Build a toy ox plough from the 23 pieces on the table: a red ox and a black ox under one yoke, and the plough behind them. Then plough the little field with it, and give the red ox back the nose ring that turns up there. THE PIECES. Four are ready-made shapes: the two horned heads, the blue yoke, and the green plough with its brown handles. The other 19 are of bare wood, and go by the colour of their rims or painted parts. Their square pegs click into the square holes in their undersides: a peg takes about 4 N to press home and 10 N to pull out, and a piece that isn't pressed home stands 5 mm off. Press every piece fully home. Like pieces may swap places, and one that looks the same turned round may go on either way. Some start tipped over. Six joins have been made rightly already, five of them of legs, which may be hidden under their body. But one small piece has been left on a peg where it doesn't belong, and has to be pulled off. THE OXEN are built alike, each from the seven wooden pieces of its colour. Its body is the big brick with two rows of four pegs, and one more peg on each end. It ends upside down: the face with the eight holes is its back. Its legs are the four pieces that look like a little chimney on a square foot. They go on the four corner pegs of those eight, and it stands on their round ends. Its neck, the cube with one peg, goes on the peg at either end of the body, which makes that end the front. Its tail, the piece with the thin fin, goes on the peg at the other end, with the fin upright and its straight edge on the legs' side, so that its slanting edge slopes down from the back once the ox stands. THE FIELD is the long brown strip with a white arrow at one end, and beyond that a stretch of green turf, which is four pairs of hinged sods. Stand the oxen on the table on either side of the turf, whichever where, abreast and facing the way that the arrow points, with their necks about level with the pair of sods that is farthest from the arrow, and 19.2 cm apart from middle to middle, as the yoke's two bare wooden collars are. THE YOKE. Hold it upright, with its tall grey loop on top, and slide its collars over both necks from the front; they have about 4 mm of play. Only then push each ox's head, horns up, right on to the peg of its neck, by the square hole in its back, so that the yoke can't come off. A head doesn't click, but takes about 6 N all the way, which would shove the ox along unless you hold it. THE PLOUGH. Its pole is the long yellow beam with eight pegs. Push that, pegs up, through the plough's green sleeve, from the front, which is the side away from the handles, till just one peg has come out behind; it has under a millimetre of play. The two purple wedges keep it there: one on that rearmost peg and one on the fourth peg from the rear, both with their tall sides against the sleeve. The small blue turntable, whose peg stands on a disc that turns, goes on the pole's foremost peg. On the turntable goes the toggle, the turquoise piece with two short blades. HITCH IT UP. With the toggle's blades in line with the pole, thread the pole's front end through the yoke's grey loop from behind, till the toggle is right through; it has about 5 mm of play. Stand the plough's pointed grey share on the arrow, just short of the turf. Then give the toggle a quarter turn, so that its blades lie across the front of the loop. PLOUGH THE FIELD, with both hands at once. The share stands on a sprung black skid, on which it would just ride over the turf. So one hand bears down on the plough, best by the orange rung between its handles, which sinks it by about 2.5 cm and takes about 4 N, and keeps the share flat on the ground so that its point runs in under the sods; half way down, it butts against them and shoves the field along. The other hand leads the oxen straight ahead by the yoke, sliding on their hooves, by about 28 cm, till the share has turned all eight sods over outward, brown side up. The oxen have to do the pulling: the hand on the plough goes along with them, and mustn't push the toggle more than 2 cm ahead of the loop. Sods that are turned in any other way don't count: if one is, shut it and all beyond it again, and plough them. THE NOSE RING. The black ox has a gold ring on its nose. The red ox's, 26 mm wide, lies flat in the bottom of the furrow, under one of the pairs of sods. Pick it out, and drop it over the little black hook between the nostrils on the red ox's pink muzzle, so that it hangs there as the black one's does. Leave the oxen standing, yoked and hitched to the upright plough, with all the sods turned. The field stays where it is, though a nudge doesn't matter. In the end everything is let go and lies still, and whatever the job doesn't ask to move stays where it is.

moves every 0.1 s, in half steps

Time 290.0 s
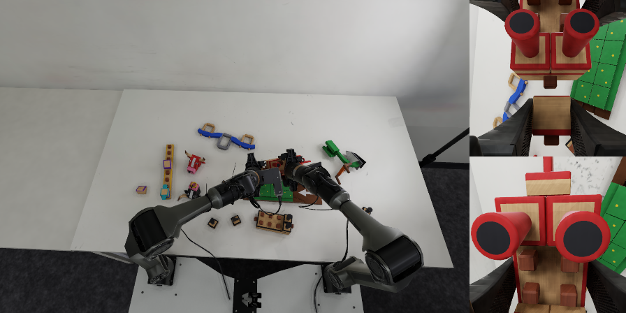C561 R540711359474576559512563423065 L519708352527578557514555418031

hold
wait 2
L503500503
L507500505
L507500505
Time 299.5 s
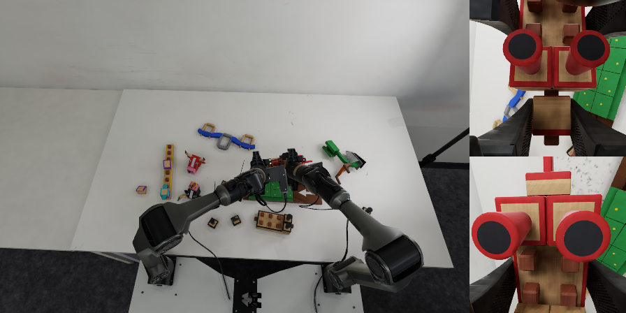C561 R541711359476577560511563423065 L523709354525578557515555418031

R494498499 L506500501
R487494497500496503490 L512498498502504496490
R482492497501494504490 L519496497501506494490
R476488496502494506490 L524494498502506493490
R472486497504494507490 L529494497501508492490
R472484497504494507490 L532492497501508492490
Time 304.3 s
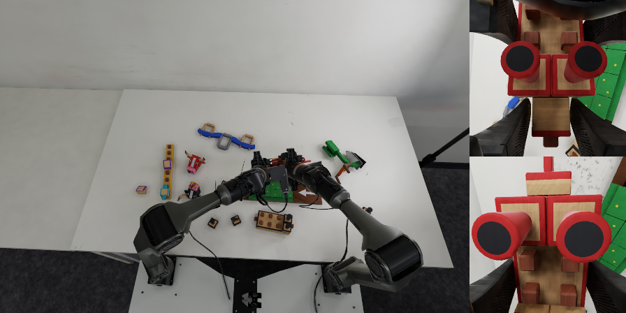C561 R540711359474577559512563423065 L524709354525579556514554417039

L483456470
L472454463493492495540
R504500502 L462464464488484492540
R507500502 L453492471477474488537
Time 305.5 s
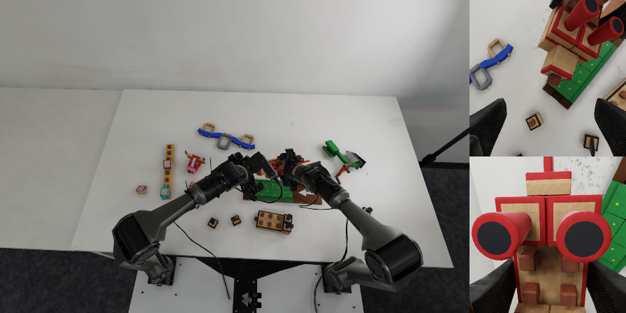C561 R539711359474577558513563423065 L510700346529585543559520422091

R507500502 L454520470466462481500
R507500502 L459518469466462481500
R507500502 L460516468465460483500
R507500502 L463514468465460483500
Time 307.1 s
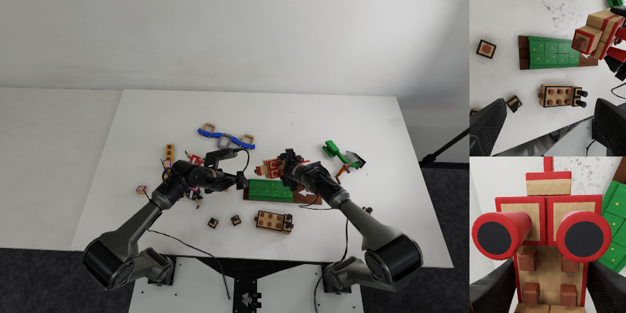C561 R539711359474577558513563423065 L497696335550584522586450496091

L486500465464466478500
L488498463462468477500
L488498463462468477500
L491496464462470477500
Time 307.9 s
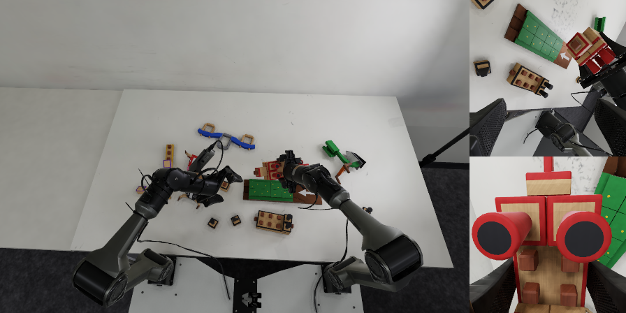C561 R537713355470580553509557419065 L494690330565573518562434542091

R438486437473486530490 L496488467461472472500
R432472437478482534490 L497488468461474472500
R430462438481482537490 L499486470461474472500
R430452441484478537490 L497484471461476472500
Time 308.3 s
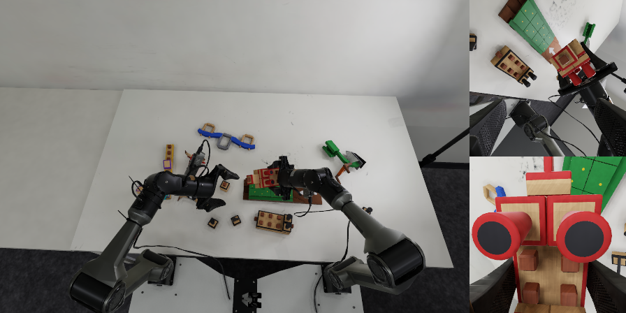C561 R528711347455580540506548412065 L493686328572566519546433559091

R430446441485478538490 L498484473462476469500
R431438445489478540490 L498482473462476469500
R434432448492478540490 L500482474463476468500
R455446465496484529490 L499490477471486477500
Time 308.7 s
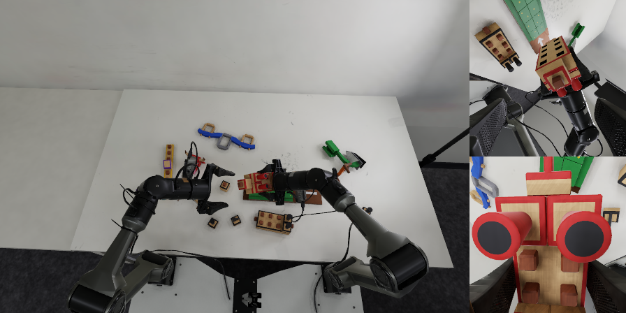C561 R517703338434570527506542409065 L492681327580556522522439576091

R456442466499484530490 L501490479471488477500
R455434465500484534490 L501486479471486475500
R462442469500486528490 L501490479475490479500
R467442470500486528490 L499490480475490479500
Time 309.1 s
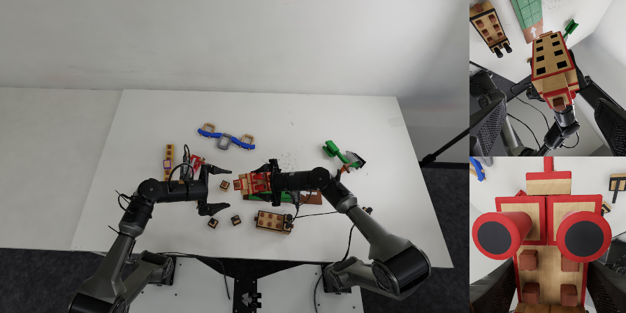C561 R511695335423559523505542410065 L492678326584549524508445583091

R469444469500486526490 L499492480475490479500
R469442469502486527490 L499492480475492479500
R473450473501488523490 L500496482479494484500
R482464478500490516490 L503492482476492478500
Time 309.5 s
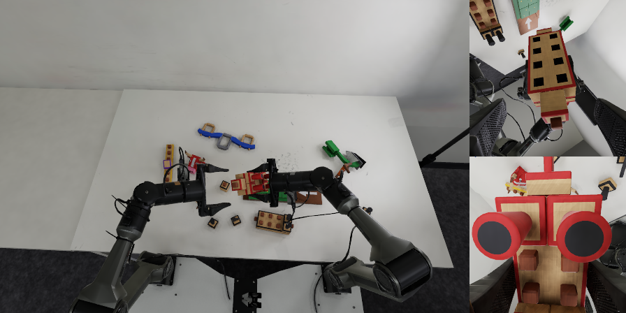C561 R508689332416551520504543410065 L491675326586543527497451587091

R489476483500492510490 L504488483474490475500
R491480486501494507490 L503492485476492478500
R493480488501494507490 L508498488483496486500
R493482488499494506490 L514506491487500490500
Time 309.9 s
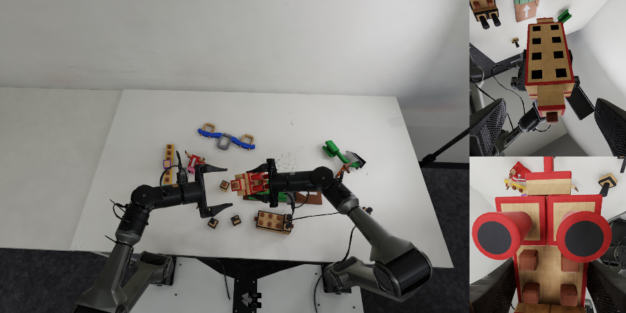C561 R507689332415550519505543410065 L492673325589537529488458590091

R493482488501494504490 L517510496489500493500
R494482489501496504490 L520512493489500493500
R494484489499496506490 L520514496486500493500
R494484489499496506490 L516516494488500495500
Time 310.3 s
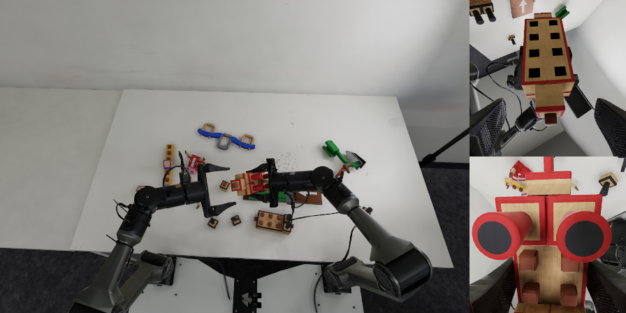C561 R507688332415550519505543410065 L494672325589534530486458590091

R494484489499496506490 L511514494489502496500
R494484489499496506490 L506516492489502496500
R494484489499496506490 L505516491489504496500
R494484489499496506490 L505516491490504498500
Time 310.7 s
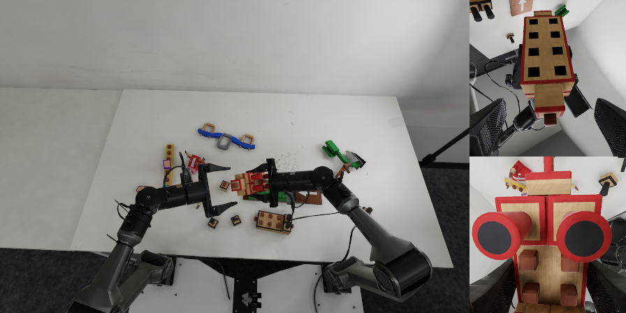C561 R507688332415550519505543410065 L494672325589533531485459590091

R494484489499496506490 L505514491490504498500
R494486489501496504490 L505516491492504499500
R496490493 L505516491492504499500
R498494494 L505516491492504499500
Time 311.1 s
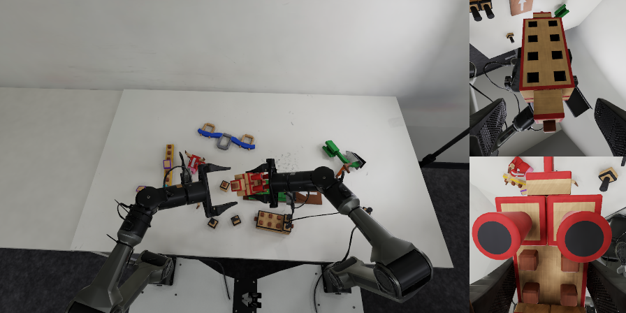C561 R507687331414548518505543410065 L494672325589533531484459590091

R497496497 L505516491492504499500
R497496497 L505516491490504498500
R497496497 L504512492492504499500
R497496497 L503508495494504499500
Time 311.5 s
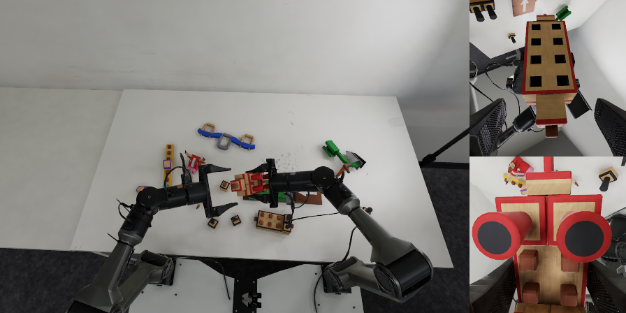C561 R507687331414548518505543410065 L495674325589534530485461591091

R497498497 L503504495
R497498497 L503504495
R497498497 L502504493
R497498497 L502504493
R497498497 L502504493
L502504493
L502502493
L502504496
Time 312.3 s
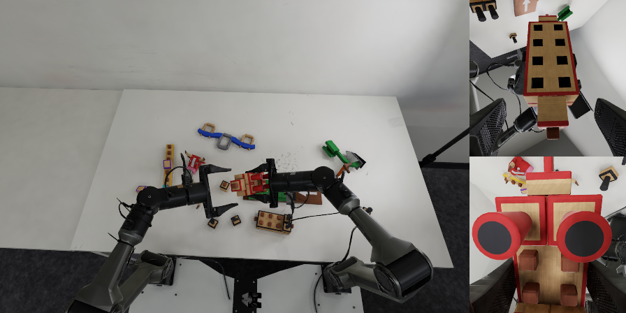C561 R507687331414548518505543410065 L495674325590534529485462591091

hold
hold
hold
hold
hold
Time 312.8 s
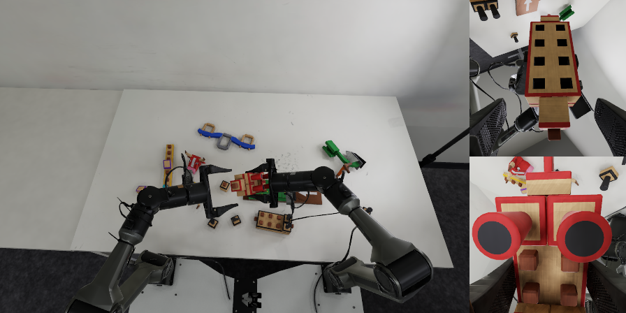C561 R507687331414548518505543410065 L495674325590534528486462592091

hold
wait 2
L511506507
L524512514498502501500
L520510512
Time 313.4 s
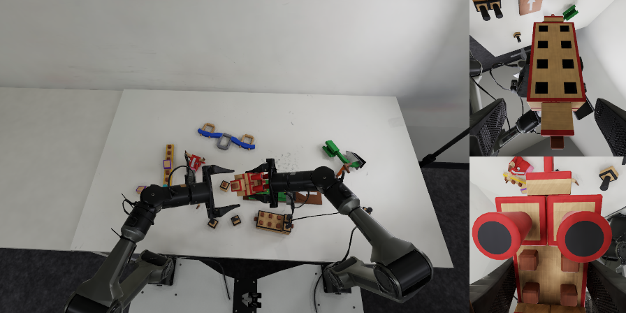C561 R507687331414548518505543410065 L497675325590535526488464592091

L521506516
L523504515
L524500514
L516496513
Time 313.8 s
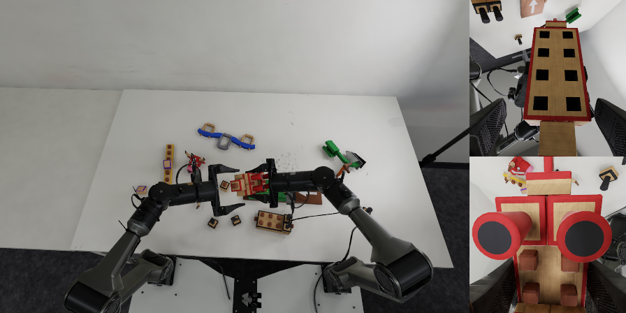C561 R507687331414548518505543410065 L501679327590536525488466593091

L515496511
L515494508
L518496509
L516496510
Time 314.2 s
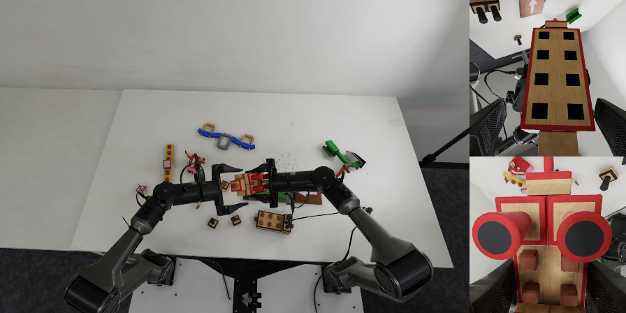C561 R507687331414548518505543410065 L503680327590536525488466593091

L516496510
L512492508
L508490506
L505490506
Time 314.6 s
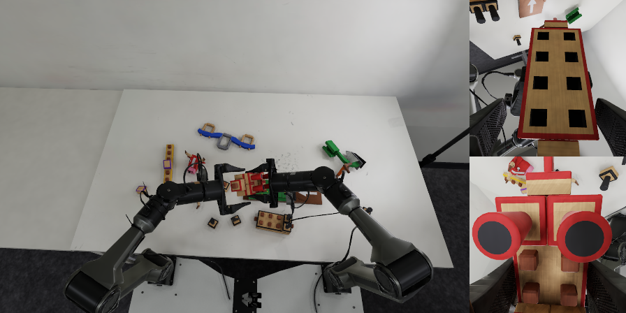C561 R507687331414548518505543410065 L505680328590536525488466593091

L502490506
L501490504
L501490504
L501490504
L501490504
L501490504
L501490504
L501490504
L501494502
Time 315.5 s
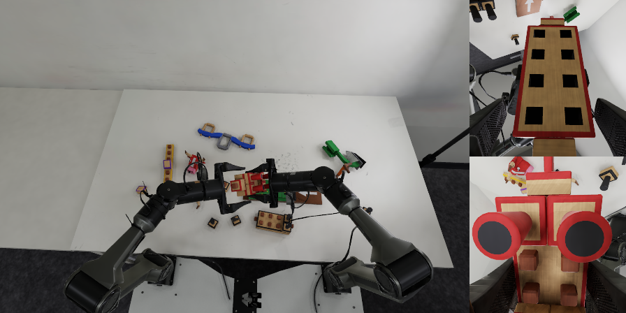C561 R507687331414548518505543410065 L505679329590536526487464593091

hold
hold
hold
L503496500
L504492502501498502500
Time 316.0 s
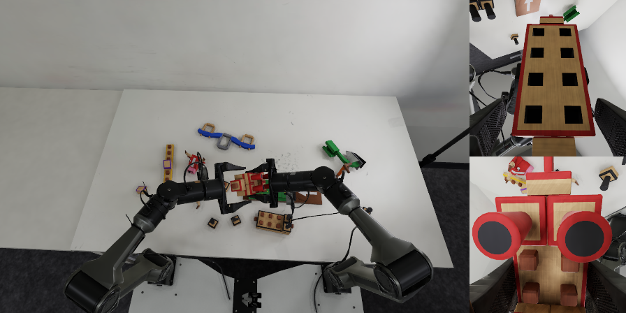C561 R507687331414548518505543410065 L505679329590535526487464592091

L501492502
hold
hold
hold
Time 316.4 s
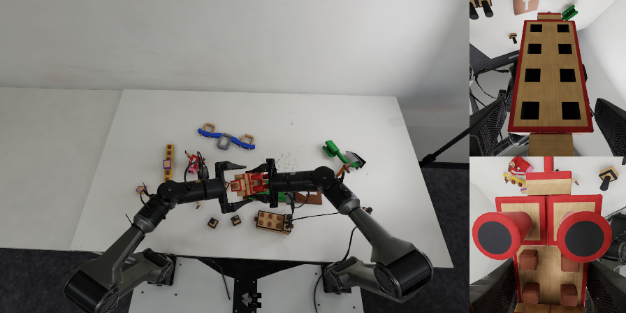C561 R507687331414548518505543410065 L506678329590535527487464592091

hold
hold
hold
hold
